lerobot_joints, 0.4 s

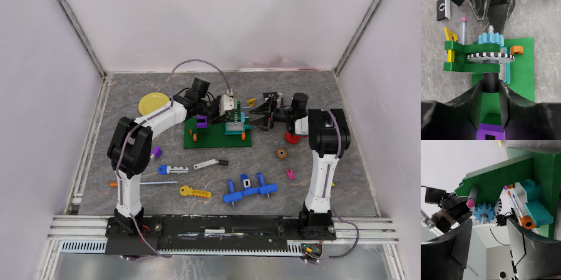R joints -1 130 64 44 -76 85, 422 -132 94, 23 97 -9, -29 -2 -96, 56. L joints -30 116 87 -17 38 48, 408 -25 112, 16 -81 -57, -98 -5 -21, 24. Camera -160 0 962, 48 4 -88, 2 -100 -3
{"right_j1.pos": -0.8, "right_j2.pos": 130.3, "right_j3.pos": 64.5, "right_j4.pos": 43.9, "right_j5.pos": -75.6, "right_j6.pos": 84.6, "right_grip.pos": 65, "left_j1.pos": -30.2, "left_j2.pos": 116.2, "left_j3.pos": 86.7, "left_j4.pos": -16.8, "left_j5.pos": 37.6, "left_j6.pos": 48.3, "left_grip.pos": 27}

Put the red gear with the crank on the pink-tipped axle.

{"right_j1.pos": -4.6, "right_j2.pos": 127.5, "right_j3.pos": 74.1, "right_j4.pos": 13.7, "right_j5.pos": -66.1, "right_j6.pos": 53.4, "right_grip.pos": 64, "left_j1.pos": -30.2, "left_j2.pos": 116.2, "left_j3.pos": 86.7, "left_j4.pos": -16.8, "left_j5.pos": 37.6, "left_j6.pos": 48.3, "left_grip.pos": 16}
